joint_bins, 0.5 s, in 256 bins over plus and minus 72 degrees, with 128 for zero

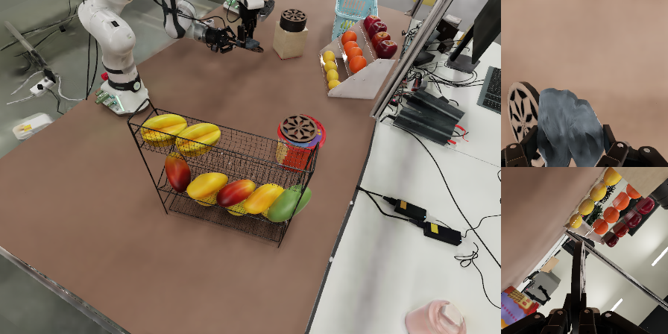R joints 71 35 19 -130 -99 81 30, 267 -53 149, 100 7 1, -5 67 74, 10. L joints -47 42 -24 -71 18 109 -75, 343 -123 216, 2 1 -100, 6 -100 -1, 75. Camera 855 -1143 871, -23 54 -81, 88 47 6

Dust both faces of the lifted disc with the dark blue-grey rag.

127 128 129 128 128 128 161 0 128 129 129 125 128 132 128 104
